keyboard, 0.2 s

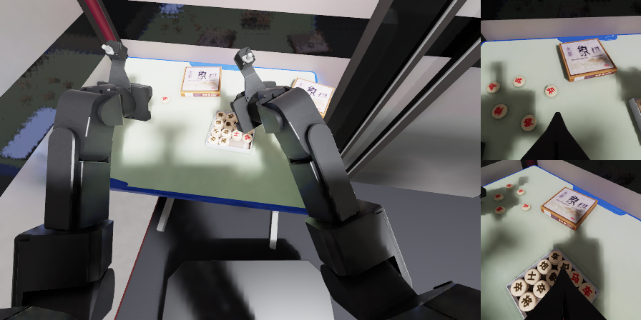R -8 355 356, -50 56 66, 80 1 60, 0. L -219 355 386, 17 56 81, 98 0 -21, 0. Base. Camera 449, 0 86 51, 100 0 0

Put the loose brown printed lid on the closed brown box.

B 10 -3 0.1
